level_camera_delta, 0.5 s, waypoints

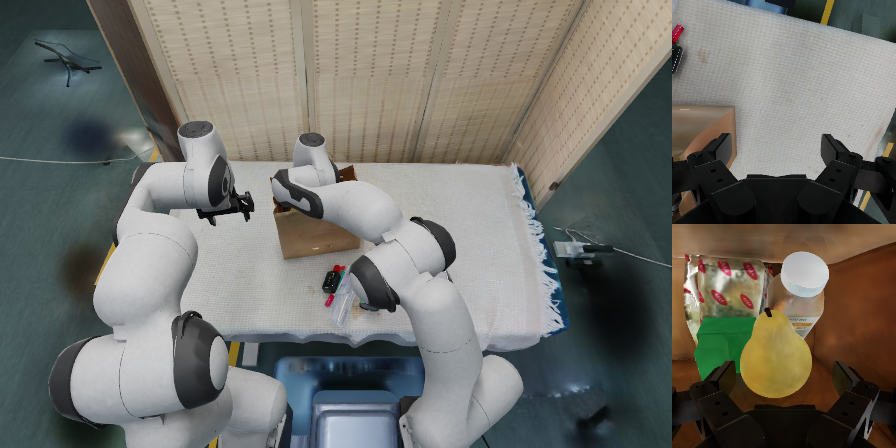R -111 1058 752, -17 99 0, -97 -16 -20, 85. L -278 875 583, 0 100 -1, -98 -1 -18, 79. Camera 1205, 1 84 55, 100 -1 0

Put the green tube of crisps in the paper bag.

R548398482489503499500 L500500500500500500500
